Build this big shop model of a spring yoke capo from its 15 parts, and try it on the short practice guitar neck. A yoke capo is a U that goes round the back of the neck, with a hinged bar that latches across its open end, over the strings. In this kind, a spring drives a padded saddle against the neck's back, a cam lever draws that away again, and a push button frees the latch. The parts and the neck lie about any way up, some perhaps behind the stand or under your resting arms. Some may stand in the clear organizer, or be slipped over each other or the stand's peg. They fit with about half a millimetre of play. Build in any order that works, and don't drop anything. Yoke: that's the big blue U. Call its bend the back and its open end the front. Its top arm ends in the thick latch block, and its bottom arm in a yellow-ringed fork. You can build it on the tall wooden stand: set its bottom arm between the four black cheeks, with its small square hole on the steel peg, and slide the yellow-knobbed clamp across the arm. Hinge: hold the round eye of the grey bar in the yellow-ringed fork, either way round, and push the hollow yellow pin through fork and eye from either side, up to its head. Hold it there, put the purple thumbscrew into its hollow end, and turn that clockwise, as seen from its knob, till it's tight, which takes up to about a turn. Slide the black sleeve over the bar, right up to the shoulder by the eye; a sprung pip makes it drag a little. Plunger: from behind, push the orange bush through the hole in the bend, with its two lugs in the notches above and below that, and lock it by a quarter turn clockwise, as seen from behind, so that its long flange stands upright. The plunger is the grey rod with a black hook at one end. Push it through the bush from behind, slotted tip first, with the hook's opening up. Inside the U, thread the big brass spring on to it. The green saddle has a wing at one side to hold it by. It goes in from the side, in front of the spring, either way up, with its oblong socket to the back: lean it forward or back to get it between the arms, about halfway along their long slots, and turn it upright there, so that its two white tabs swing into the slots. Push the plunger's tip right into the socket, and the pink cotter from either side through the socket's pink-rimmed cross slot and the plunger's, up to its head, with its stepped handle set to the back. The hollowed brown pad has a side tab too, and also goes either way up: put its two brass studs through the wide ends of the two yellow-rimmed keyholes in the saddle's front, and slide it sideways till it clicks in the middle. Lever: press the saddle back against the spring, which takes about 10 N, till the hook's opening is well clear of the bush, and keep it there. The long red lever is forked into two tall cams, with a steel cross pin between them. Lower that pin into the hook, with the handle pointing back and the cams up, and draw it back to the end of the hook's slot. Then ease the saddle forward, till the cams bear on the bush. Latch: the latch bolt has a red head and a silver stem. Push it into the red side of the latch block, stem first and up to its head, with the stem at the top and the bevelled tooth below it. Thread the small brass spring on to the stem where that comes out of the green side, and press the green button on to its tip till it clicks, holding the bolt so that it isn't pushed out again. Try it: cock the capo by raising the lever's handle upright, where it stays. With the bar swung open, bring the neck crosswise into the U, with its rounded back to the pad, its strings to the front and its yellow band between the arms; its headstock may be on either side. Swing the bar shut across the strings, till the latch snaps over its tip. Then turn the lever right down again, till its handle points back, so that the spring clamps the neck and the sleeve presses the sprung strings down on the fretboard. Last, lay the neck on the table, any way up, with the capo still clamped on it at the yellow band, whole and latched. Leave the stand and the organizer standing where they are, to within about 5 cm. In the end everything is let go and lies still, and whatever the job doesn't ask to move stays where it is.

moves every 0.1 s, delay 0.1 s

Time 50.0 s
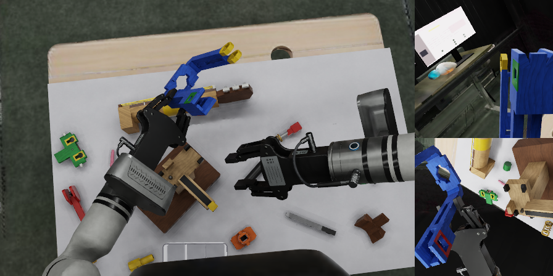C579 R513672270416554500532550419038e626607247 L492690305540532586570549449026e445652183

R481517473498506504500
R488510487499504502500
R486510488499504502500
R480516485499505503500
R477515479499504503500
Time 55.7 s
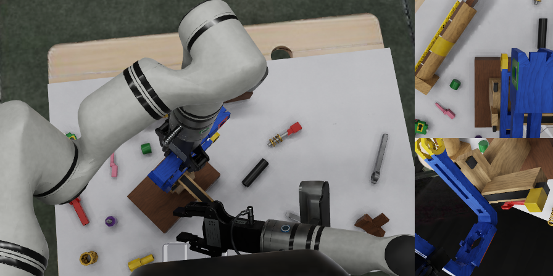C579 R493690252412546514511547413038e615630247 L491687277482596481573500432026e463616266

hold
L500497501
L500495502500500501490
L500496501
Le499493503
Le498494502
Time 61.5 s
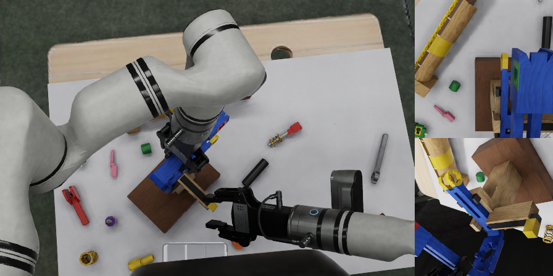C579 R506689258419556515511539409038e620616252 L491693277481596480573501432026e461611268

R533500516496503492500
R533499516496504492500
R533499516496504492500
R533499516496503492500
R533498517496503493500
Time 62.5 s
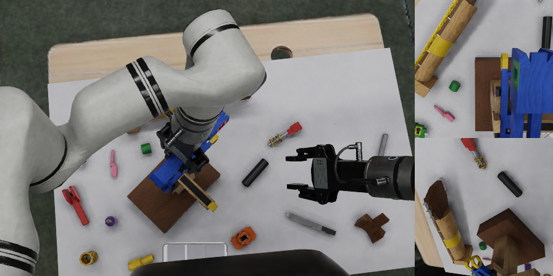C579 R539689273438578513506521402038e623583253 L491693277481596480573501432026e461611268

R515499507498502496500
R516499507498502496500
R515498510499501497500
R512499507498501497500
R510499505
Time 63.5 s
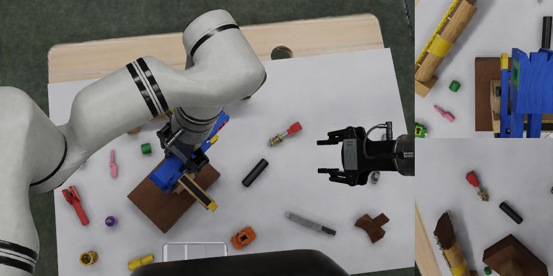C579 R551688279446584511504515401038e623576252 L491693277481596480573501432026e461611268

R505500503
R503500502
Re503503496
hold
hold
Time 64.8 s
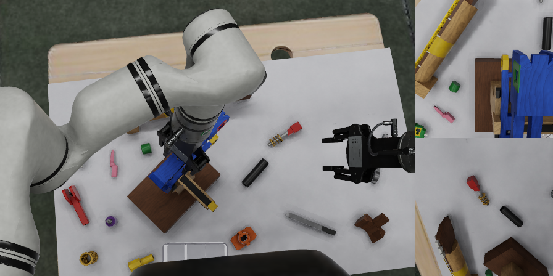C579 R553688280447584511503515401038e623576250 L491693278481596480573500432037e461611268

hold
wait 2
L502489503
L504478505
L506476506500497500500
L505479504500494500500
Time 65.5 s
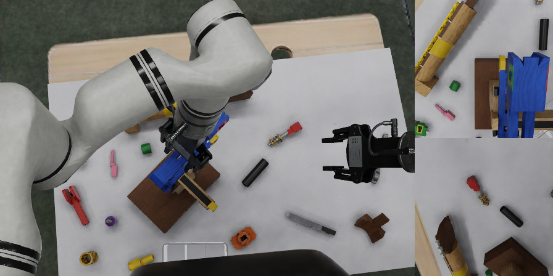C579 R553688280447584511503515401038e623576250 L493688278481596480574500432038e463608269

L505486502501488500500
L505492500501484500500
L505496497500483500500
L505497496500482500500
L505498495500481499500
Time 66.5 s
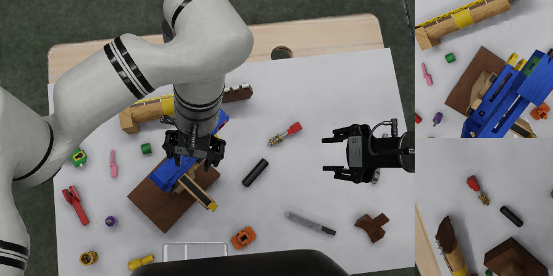C579 R553688280447584511503515401038e623576250 L498682275495596474599501487038e458608269

L505502492500482500500
L505503492500482500500
L506503492500483499500
L506503492500482499500
L506504491500482499500
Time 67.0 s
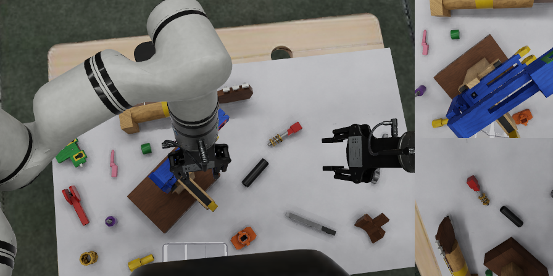C579 R553688280447584511503515401038e623576250 L502684270504596474598502521038e452612268

L506505490500482499500
L506506489501482500500
L506506489501482500500
L506507488500483499500
L505507489500485499500
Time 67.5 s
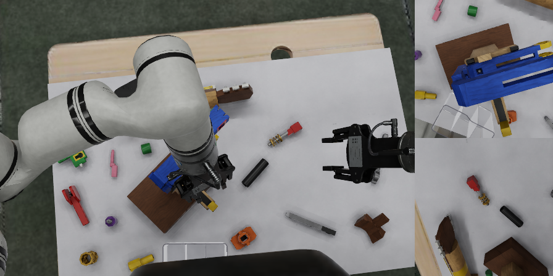C579 R553688280447584511503515401038e623576250 L505686264513597478585501553038e447618266

L504506491500490499500
L503505493500493500500
L502504494500493500500
L503503494500494499500
L502504495500495500500
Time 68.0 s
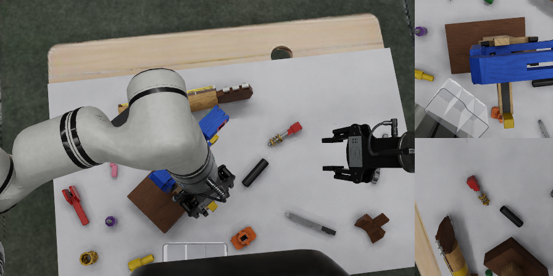C579 R553688280447584511503515401038e623576250 L507689260517597480574501567038e444622263

L502504495500495500500
L503503495500495500500
L502502496500496500500
L501501498
hold
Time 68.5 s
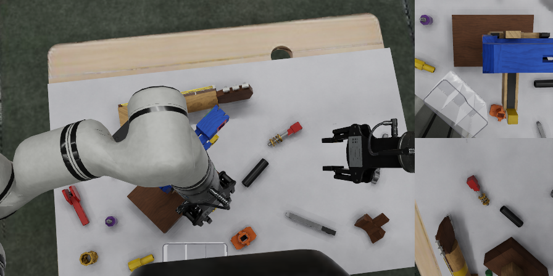C579 R553688280447584511503515401038e623576250 L508690258518597482569501573038e443625262

hold
hold
L498514503500500499492
L496524506500500499492
L495524505499499500495
L498516503
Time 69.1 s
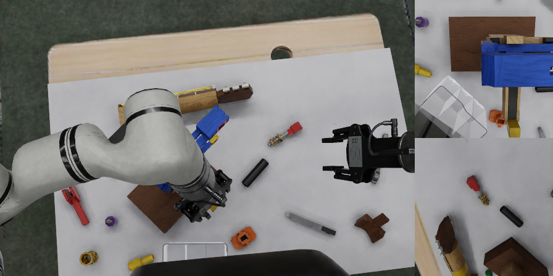C579 R553688280447584511503515401038e623576250 L507696260519597482569500572031e442627260

L499513501
L500513500
L501512499
L501508499
L501506499
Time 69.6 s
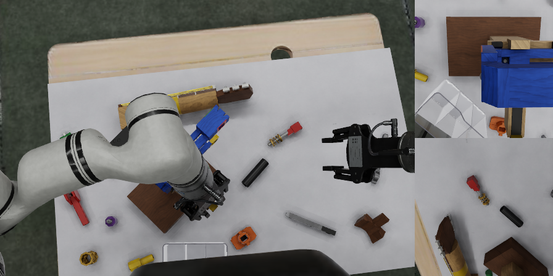C579 R553688280447584511503515401038e623576250 L506703260519596482569500573031e441630258

L501506499
L501506499
L501506499
L501506499e499497502
L501505499e499496503
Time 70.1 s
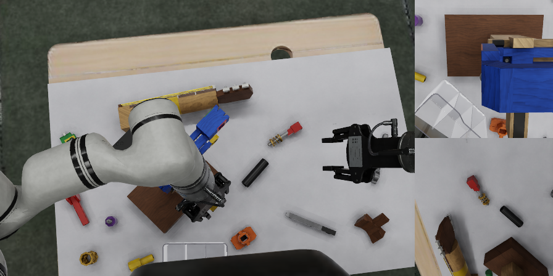C579 R553688280447584511503515401038e623576250 L507706259519596481569500573031e442631257

L499502501
hold
hold
hold
L500500501500499500470
L500500501500500500470
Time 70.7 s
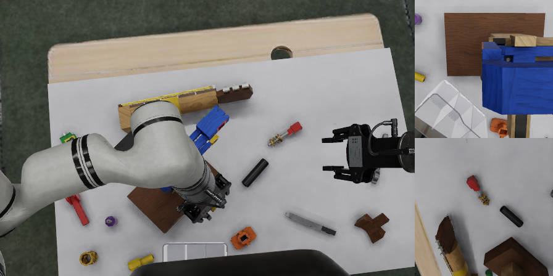C579 R553688280447584511503515401038e623576250 L507707259519596481568500573024e441631258

L500500500501500500483
L500500501501500500488
L500500501500500500488
L500500501500500500488
hold
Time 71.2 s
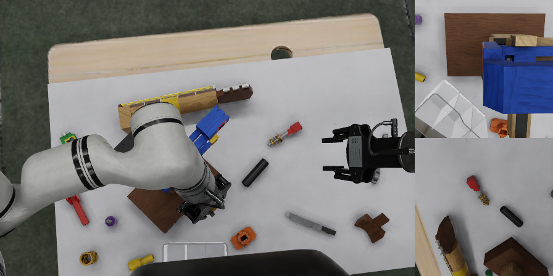C579 R553688280447584511503515401038e623576250 L507707259519596482568500573014e441630257

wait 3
L496500504
L492500508
L490500510
L491500509
L494500506
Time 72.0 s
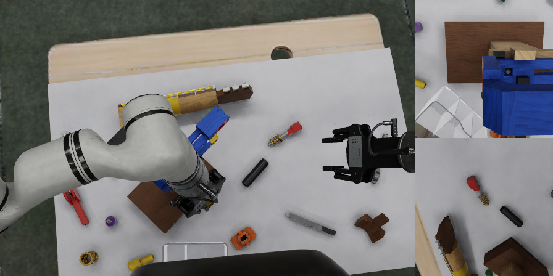C579 R553688280447584511503515401038e623576250 L504707262519596482569500573014e439630258

L495500505
L495500505
L495500505
L496500504
L496500504
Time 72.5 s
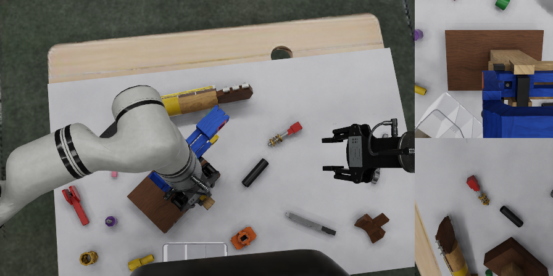C579 R553688280447584511503515401038e623576250 L502707264519596482569500573014e438629258

L495500505
L497500504
L498500503
L498500503
L498500503
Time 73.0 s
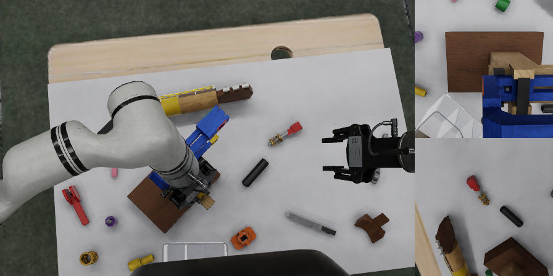C579 R553688280447584511503515401038e623576250 L501707265519596481569500573014e437629258

L498500503
L498500502
L498500502
L498500503
L498500503
L499500501500500500514
L500500500500500500514
L498491502500500500511
L497482502
L496478504
L496478503
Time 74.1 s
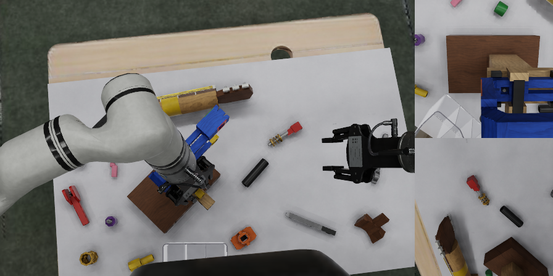C579 R553688280447584511503515401038e623576250 L500703266519596482568500573026e436627259

L498487501
L500496499
L501499497
L501499498
hold
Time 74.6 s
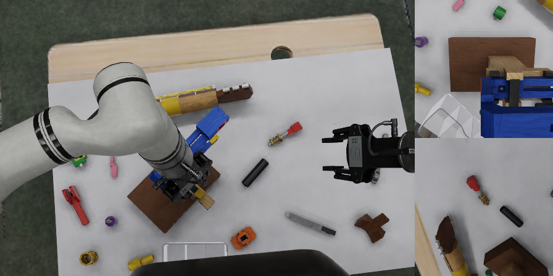C579 R553688280447584511503515401038e623577251 L499698267519596482569500573026e436624260

hold
R493510491500496497500
R485520483499492495500
R479519483500490496500
R480520484502489496500
R481523479502487496500
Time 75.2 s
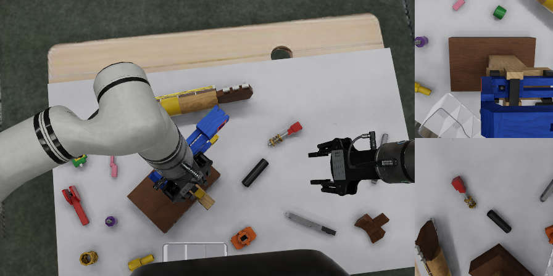C579 R548695274452588505509511401038e619580259 L499698267519596481569500573026e436624260

R482522479501487496500
R481522480501487495500
R482524478500489495500e496548505
R483522478500490496500e496547501
R485523477498492496500
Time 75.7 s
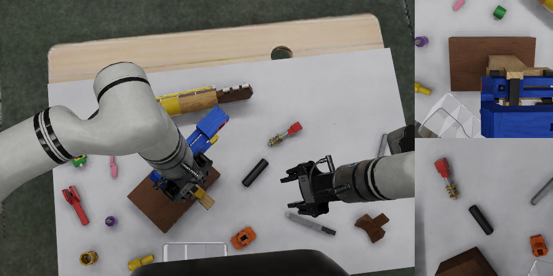C579 R539707264460591498529511405038e615598265 L499698267519596481569500573026e436624260

R482524479499491495500
R482522480499491496500e481541503
R482521479499491496500e480542499
R484523478498493495500
R482520480499492496500
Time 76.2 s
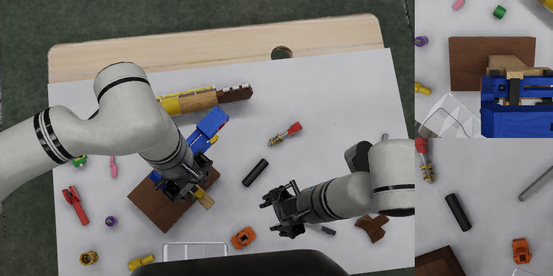C579 R532719254469595491543505410038e607618267 L499698267519596481569500573026e436624260

R489511488500495498500
R491509490500496499500e491521492
R493511491500496498500e490523490
R491510489499496498500
R493508492499496498500
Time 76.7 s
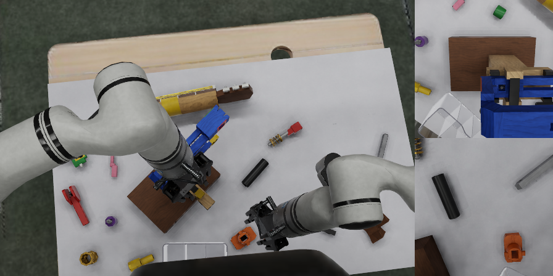C579 R526726248474596488551503414038e598629266 L499698267519596481569500573026e436624260

R495507494499497499500e492514493
R496505494500498499500e496515490
R497504494
R496504496500498499500
R497505496
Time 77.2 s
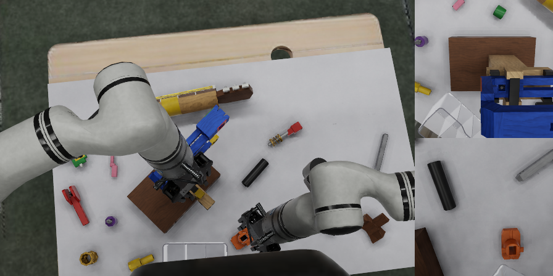C579 R524729246477596486555502416038e594634264 L499698267519596481569500573026e436624260

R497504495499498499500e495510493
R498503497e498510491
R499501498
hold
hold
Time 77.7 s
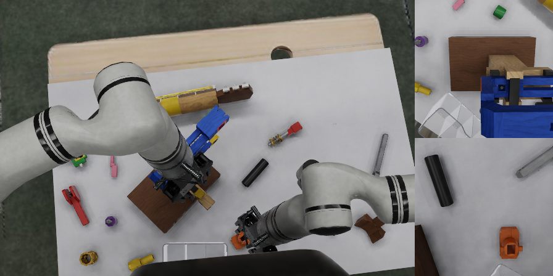C579 R523730244478596485557500418038e593637261 L499698267519596481569500573026e436624260

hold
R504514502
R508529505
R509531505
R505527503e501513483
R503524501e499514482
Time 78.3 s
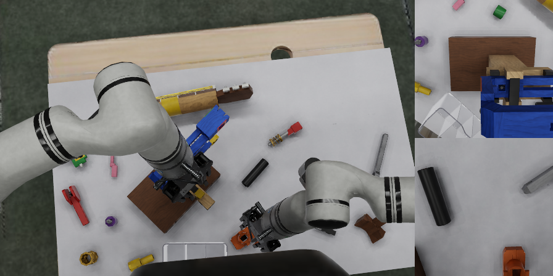C579 R526741247479597486557500418038e593639259 L499698267519596481569500573026e436624260

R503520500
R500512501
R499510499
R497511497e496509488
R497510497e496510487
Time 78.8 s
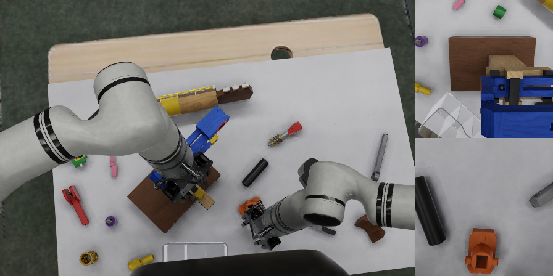C579 R527749248478597485557500418038e592643254 L499698267519596481569500573026e436624260

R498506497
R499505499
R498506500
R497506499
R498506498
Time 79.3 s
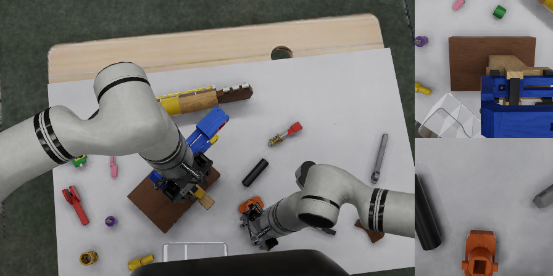C579 R527753247478597485557500418038e590646250 L499698267519596481569500573026e436624260

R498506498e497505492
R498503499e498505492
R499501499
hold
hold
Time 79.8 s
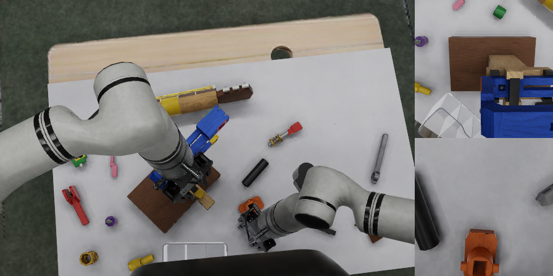C579 R526754246478596485557500418038e589648248 L499698267519596481569500573026e435624260

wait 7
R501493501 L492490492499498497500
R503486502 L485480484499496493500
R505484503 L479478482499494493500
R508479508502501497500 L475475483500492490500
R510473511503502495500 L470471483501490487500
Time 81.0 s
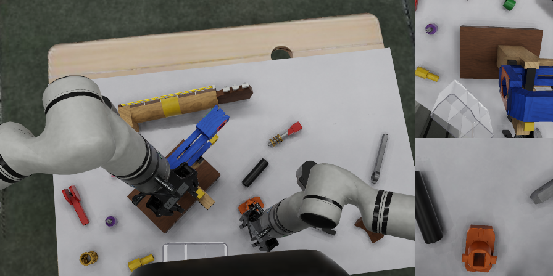C579 R527749247478597485556500417038e591646250 L494689260531593482564494576026e423625253

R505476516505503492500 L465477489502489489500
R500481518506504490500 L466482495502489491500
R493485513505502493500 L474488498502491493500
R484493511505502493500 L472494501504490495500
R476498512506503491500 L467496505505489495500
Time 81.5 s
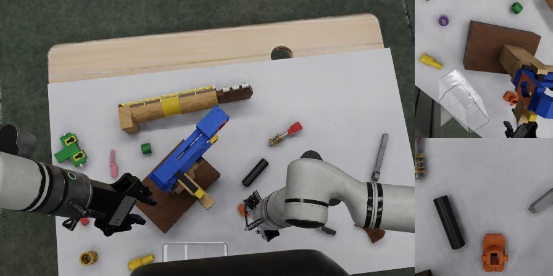C579 R527739254492600495550499414038e586645254 L480679257549587493549479585026e402624229

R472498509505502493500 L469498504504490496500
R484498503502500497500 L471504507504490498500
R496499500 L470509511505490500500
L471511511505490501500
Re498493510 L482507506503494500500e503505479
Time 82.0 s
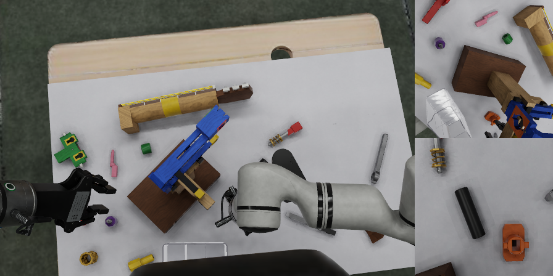C579 R520739257499600500548500412038e573647257 L465680261553584510534468589026e398624208

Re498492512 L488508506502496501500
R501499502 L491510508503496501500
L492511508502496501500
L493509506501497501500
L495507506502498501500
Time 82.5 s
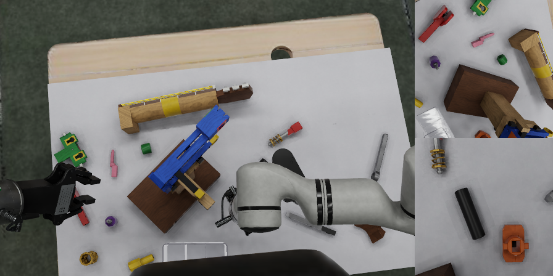C579 R520739258500600500548500412038e572645260 L459684265551584518528464589026e399626202

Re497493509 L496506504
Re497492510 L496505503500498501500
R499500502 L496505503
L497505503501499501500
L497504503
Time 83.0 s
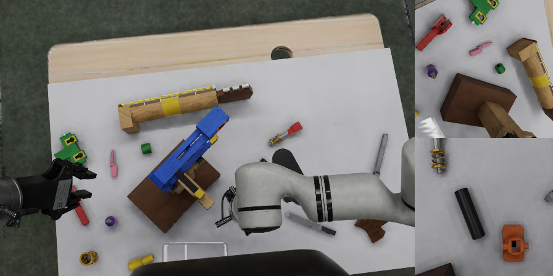C579 R520739258500600500548500412038e572643262 L457687268549585521526463589026e400627201

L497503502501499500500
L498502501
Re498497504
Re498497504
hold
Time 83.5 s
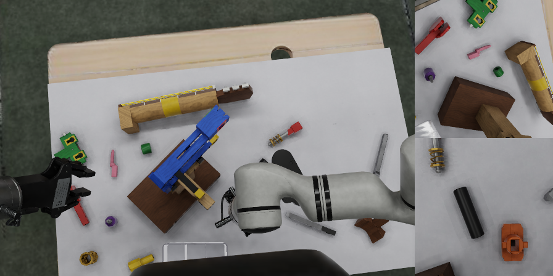C579 R520739257500600500548500412038e571642262 L456688268549585522525462589026e400628200

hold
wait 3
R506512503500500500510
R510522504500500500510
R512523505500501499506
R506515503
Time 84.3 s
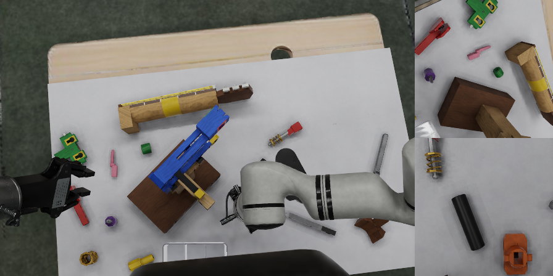C579 R523744259500600500548500412047e572643262 L456688268549585522525462589026e400628200

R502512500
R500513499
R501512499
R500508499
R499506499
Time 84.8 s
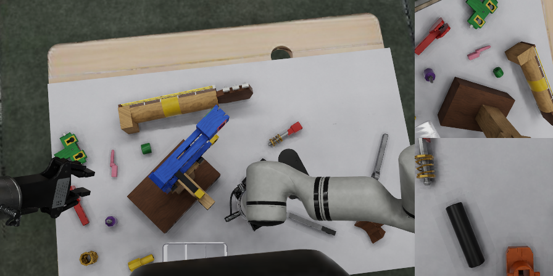C579 R525751260500600500547500412047e572645260 L456688268549585522525462589026e400628200

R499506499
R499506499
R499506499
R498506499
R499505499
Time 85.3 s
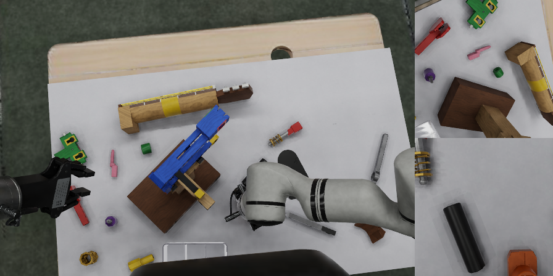C579 R525754260500600500547500412047e571645258 L456688268549585522525462589026e400628200

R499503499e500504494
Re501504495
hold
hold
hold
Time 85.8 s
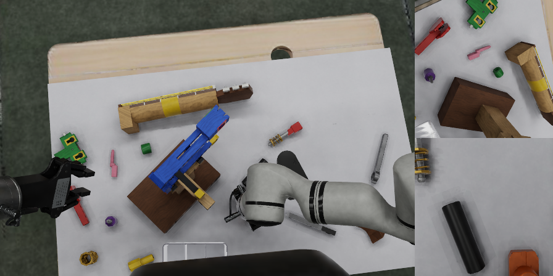C579 R525755260500600500547500412047e571646257 L456688268549585522525462589026e400628200

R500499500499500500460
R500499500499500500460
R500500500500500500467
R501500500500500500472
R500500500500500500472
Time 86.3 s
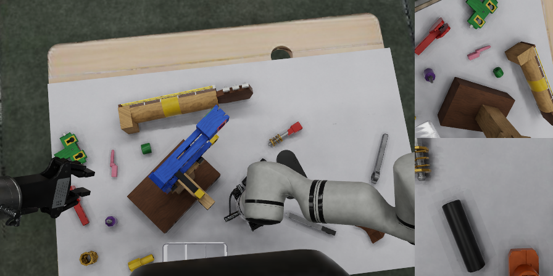C579 R524755259500600499548499412030e571646257 L456688268549585522525462589026e400628200

R500500500500500500472
R500493500
R500486500
R500480501
R501476501
R501485501
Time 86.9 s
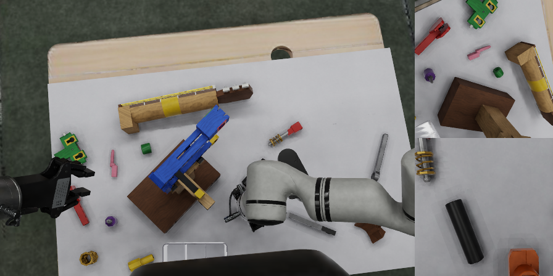C579 R524749259500600499548499412030e573645259 L456688268549585522525462589026e400628200

R502496502
hold
hold
hold
R497482494494504503490
R494464489487508505490
